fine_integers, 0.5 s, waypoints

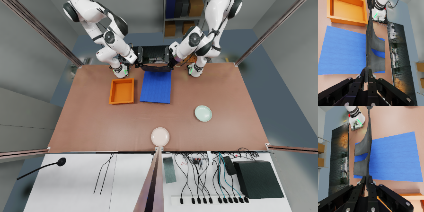R 209 -152 396, -29 34 -89, 94 -8 -34, 12. L 240 105 410, -36 -32 -88, -93 7 36, 12. Camera 869 25 1051, -34 -2 -94, 0 100 -2
20910,-15175,39611,-20172,-17591,-6,1222,23958,10474,41008,18610,-18709,-445,1168

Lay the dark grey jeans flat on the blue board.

36837,-16294,26594,-19508,-16302,1692,0,39068,8834,26458,17994,-17926,-2478,2
